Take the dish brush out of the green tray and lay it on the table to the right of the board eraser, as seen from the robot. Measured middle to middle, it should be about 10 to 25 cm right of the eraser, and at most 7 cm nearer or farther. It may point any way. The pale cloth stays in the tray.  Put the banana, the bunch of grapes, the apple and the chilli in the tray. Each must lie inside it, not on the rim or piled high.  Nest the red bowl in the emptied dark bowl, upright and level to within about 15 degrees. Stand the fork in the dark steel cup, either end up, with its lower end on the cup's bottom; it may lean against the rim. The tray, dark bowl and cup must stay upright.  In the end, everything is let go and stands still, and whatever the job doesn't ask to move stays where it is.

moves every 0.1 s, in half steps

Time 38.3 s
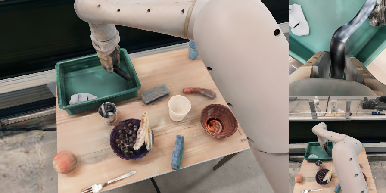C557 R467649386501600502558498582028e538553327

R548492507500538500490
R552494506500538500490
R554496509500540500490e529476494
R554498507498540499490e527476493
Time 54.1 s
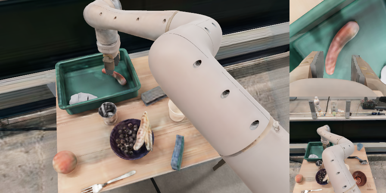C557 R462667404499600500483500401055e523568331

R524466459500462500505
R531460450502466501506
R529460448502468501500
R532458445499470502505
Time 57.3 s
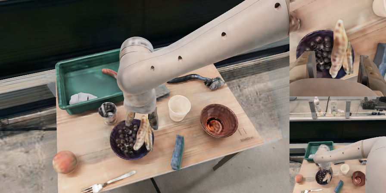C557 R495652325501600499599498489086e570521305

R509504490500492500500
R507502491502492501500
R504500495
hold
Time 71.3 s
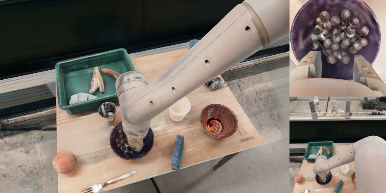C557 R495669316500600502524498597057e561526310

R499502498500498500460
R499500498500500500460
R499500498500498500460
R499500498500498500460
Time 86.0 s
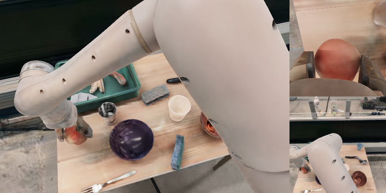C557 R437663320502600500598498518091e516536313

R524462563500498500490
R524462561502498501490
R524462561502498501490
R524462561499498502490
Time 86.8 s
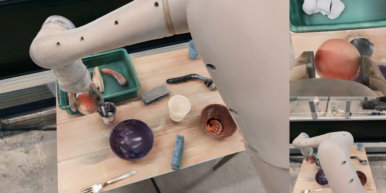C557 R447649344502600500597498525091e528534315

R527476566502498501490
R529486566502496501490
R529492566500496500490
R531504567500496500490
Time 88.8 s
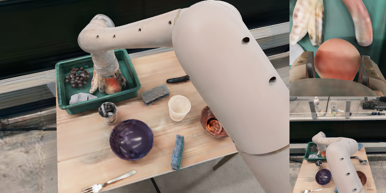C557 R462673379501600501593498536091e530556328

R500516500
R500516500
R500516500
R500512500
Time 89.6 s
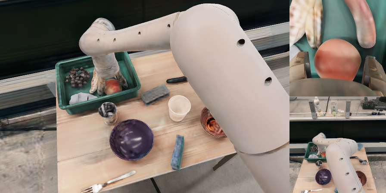C557 R462676379501600501593498536109e530557328

hold
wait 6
R498470499
R498440499499500502500
R500406500498498508500
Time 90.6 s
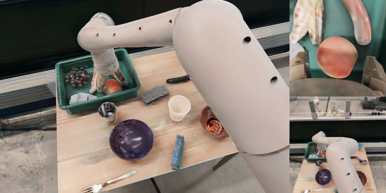C557 R462669378501600499593499536110e532554327

R506392500496496513500
R532414498496496513492
R554442492497498512492
R570466487496498507489
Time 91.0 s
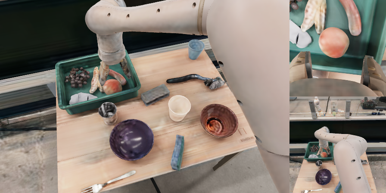C557 R469654376494600496591507540101e544545324

R572474487498498508493
R572482487498500506491
R575484486498500506494
R573488485498500506493
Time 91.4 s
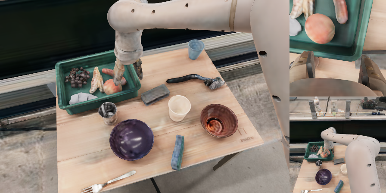C557 R482652373490599494590512541091e558540321

R575490484499500504495
R575492484499500504493
R573494483496500505495
R575496486496500505493
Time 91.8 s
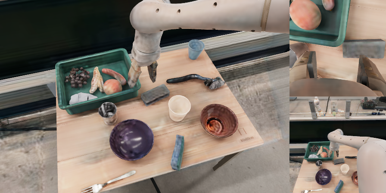C557 R496651369487599492589515542082e570536318

R575498486498500506495
R575496484498500506492
R575496484498500506494
R575496484498500506491
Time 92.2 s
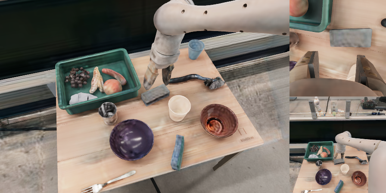C557 R510651366483598491588519543073e582534313

R574498481496500505494
R573498483496500505491e566500473
R573500483498500506494
R578504482499500504491
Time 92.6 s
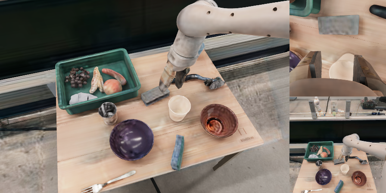C557 R524651363480597489587523545062e594533307

R578502482497500503494
R571500483496500505492
R574504481496500505494
R574506481496500505491
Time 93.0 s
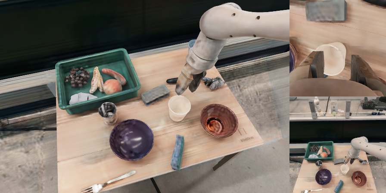C557 R538651359477596487585527546052e604533302

R574506481496500505494
R572508479496500505492
R572510479496500505494
R572512479496500505500
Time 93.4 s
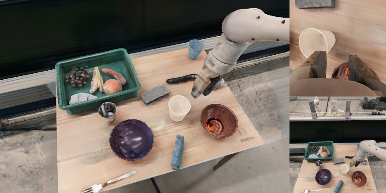C557 R552652356473595484583531546042e612534296

R572512479496500505500
R572514479496500505500
R572514481496500505500
R572514481496500505500
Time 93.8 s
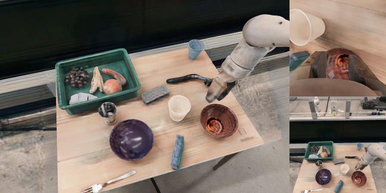C557 R566655352470594482581535548042e620536291

R571516483496502505500
R547510488
R540510490499502504500
R540510490
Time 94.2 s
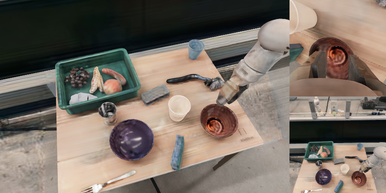C557 R575657350468593481580538547042e625538288

R545510488497500503500
R527506493
R520506495
R519506493
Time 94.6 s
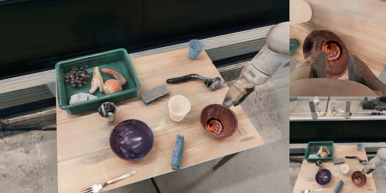C557 R580658349467592480579539547042e628539286

R523506494
R518506495499500502500e517512492
R516504496e515514492
R514504496
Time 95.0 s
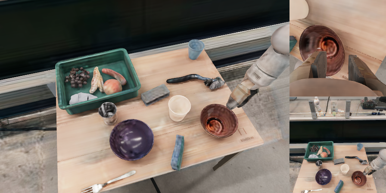C557 R585659348466592479579540547042e630541285

R516504496
R514504496499500502500
R509502498
R504502499
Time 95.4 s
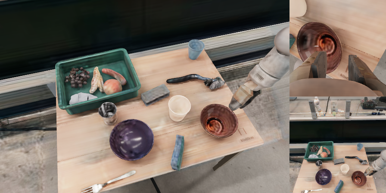C557 R587660347465591479578541547042e631542284

hold
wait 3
R496516499
R492528498
R491530493
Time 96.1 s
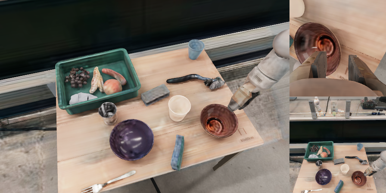C557 R586663347465591479578541547042e632543285

R491526493
R489520495
R489518495
R488516497
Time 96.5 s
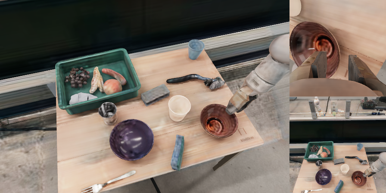C557 R585667346465591479579541547042e632545286

R488516497
R488514497
R488514497
R490508497500498500460
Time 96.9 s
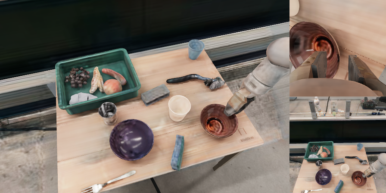C557 R585669346465591479579541547035e632546287

R492504498500498500460
R494502500500498500472
R494502500500498500492
R494502500500498500495
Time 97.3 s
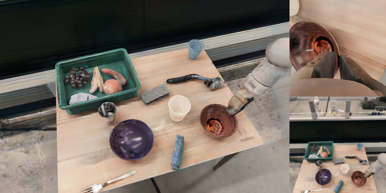C557 R584669346465591479578541547006e632546287

R496500499500498500495
R496500499500500500495
hold
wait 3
R483476495
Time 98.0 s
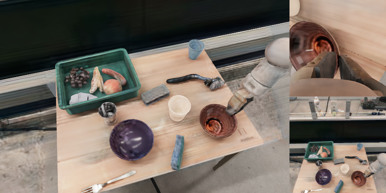C557 R583669345465591479578541547006e631545287

R467452493
R450420492
R443404490
R438402491
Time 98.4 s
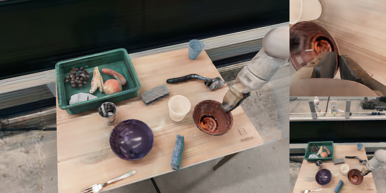C557 R573655342465591478578541546006e628537283

R440410491
R441434490
R441452490
R437468488
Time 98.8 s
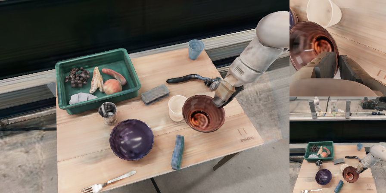C557 R561644340465591479579541547006e623530281

R433476487
R431486487
R431494487
R433502485
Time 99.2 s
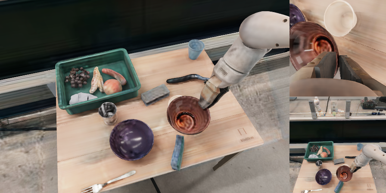C557 R548642337465591479579541546006e619528283

R433506485
R433508485
R431508487
R431510487
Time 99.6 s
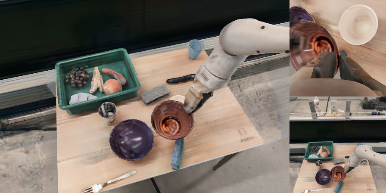C557 R533645334465591479579541546006e614528288

R432510485
R432510485
R432512485e474512532
R430512484e472514534
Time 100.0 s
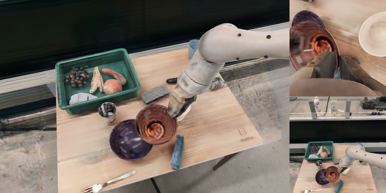C557 R520647330465591479579540547006e608529294

R432512483
R437512487
R445510489
R455508489
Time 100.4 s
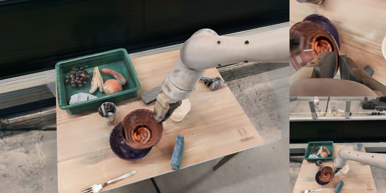C557 R508650328465591479579541547006e602531299

R474502495
R480502497
R480502498
R478502496
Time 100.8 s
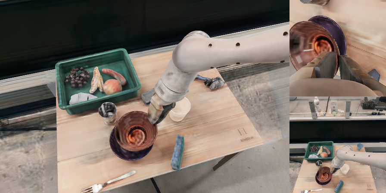C557 R504651326465591479578541547006e600531301

R482502497
R484502500
R485502500
R485500500
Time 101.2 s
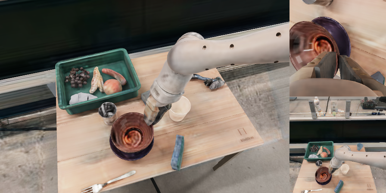C557 R501651326465591479578541547006e597532303

R485500500
R491500502
hold
hold
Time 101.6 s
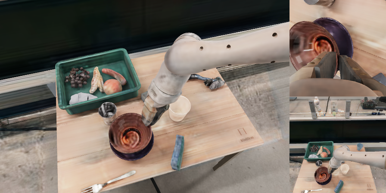C557 R500651325465591479578541547006e596532303

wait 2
R499518502
R499532502
R502530499
R502526499
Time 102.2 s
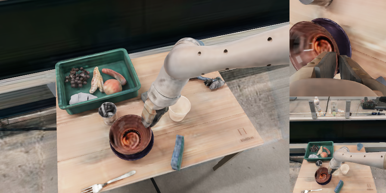C557 R499656326465591479578541547006e596534305

R502524499
R502524499
R502520501
R501514498
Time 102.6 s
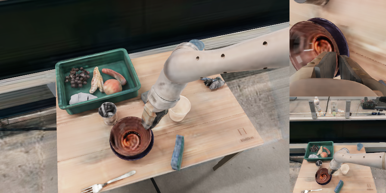C557 R499660326465591479578541547006e595536307

R501512498
R502514501
R502516501
R502516499
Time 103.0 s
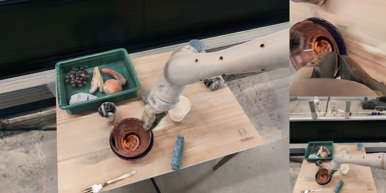C557 R499662326465591479578541547006e595537308

R502510499500500500517
R502504499500500500517
R502502501500500500512
hold
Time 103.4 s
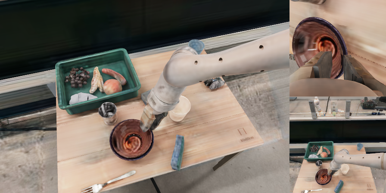C557 R499663326465591479578541547021e595537308

hold
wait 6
R506472502
R512446503
R499440498502488494500
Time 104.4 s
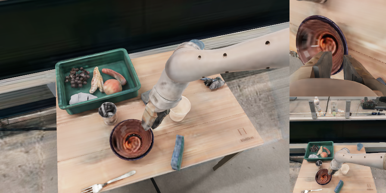C557 R501658325467592478578540548021e595535306

R487452486505476489500
R464464471506468485500
R458470463507466483500
R455478462506464485500
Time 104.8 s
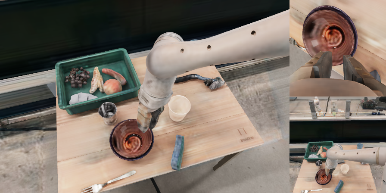C557 R498652320482595476570529565021e586531307

R455482460506462485500
R454486458507462483500
R450488455507462483500
R446494449506464485505
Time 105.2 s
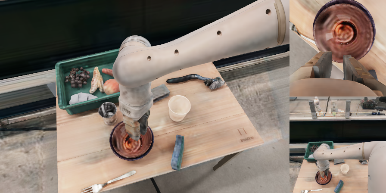C557 R492651312500598478555518582022e571529310

R442496446504464485505
R447500446505462483505
R448504448504462485500
R453508452504462485500
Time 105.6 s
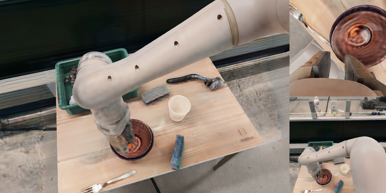C557 R484651303517597484534510593027e553530313

R458510457505464483500
R458514457505464483500
R459516455505462483500
R459520455505462483500
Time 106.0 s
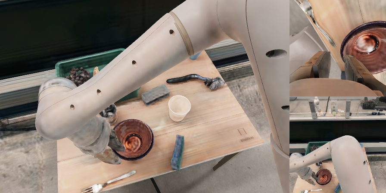C557 R478654296532594494511503599027e534534314

R459524455505464483500
R459530455505464483500e378512474
R459532453505464483500e375508463
R461532454505464483500
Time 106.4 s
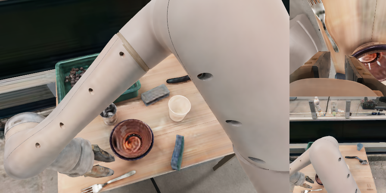C557 R472660289544590506487499599027e513537310

R468530458504470487500
R474526466503476488500e416506460
R483512481502486494500e444488462
R485508481503488497500
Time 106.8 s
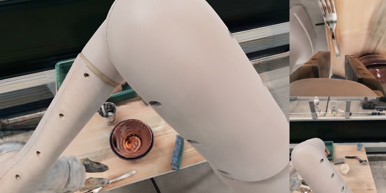C557 R468664284548586514474499596027e498539304

R486508484504488495500
R488512484502488494500
R487512486501490496500e457492467
R489510489501492496500e460486464
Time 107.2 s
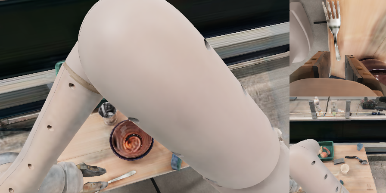C557 R467667283550585519467499595027e492539300

R487506486502490494500
R488506484501490496500
R491508487501492496500
R493504494
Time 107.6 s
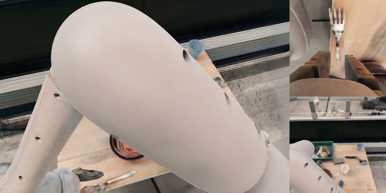C557 R465668281551583522462499592027e487539296

R497502497e489494487
Re494492490
R497496495
R497496495
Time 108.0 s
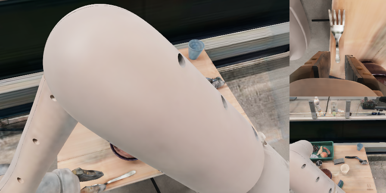C557 R465668281551583522462499592027e486539295

R497498495
R499498496
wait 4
R506518502
R509532505
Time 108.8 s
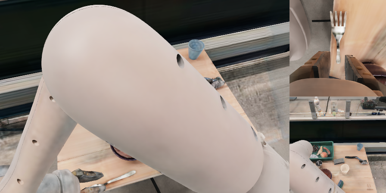C557 R465670280551583522461499592027e485539295

R511536505
R509524507
R509518507
R508518508
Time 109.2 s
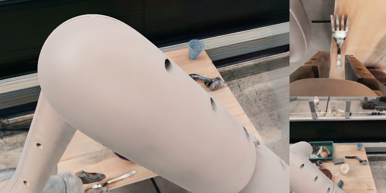C557 R466674280551583522461499592027e484542295

R508518508
R508518508
R507518506
R508518508
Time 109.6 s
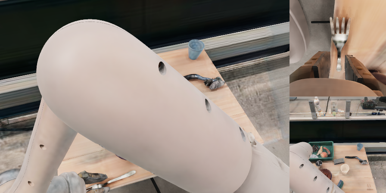C557 R467677281551583522461499592027e483543296

R506516508
R506510508500502500472
R505504505500502500472
R503502505502502501485
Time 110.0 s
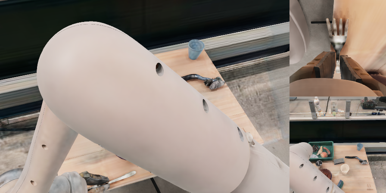C557 R468679281551583522462499592008e482544296

R503502505502500501492
R501502504500500500492
R501502504500500500492
hold
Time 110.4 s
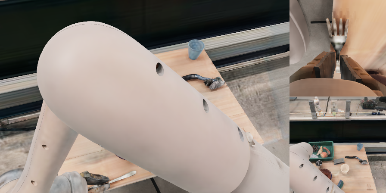C557 R468679281551583522462499592008e483543296

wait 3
R499474502501502504492
R499448502500502506492
R498428499500506521492
R496424499501510534492
